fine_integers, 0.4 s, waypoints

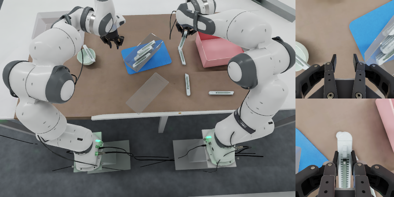R 611 -224 135, 2 0 -100, -38 -92 -1, 22. L 552 216 129, 0 4 -100, -19 -98 -4, 41. Camera -156 20 1026, 37 0 -93, -4 -100 -2
61054,-22392,13543,-30753,6114,-246,2218,55175,21642,12897,-30886,2982,-3,4091

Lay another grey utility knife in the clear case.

62360,-6116,12997,-29058,11961,49,0,53183,33852,13937,-30871,-5588,21,4100
